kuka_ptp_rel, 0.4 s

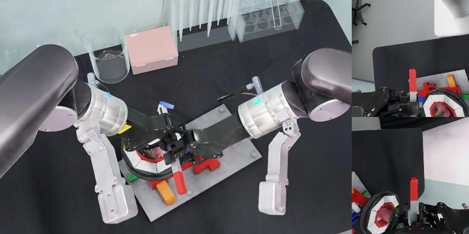R joints 107 49 -109 -101 5 -38 25, 388 17 307, -3 82 -57, 5 57 82, 19. L joints -127 31 129 -88 -18 -47 -36, 419 25 309, -6 -57 -82, -2 82 -57, 11. Camera 93 86 1089, 42 -10 -90, -23 -97 0

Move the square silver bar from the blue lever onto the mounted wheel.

R: PTP_REL {A1 0.69, A2 1.20, A3 0.05, A4 0.07, A5 0.67, A6 -1.29, A7 0.85}
R: GRIP(18.5)
L: PTP_REL {A1 0.00, A2 -0.01, A3 0.07, A4 0.00, A5 0.00, A6 0.00, A7 0.01}
L: GRIP(0.0)
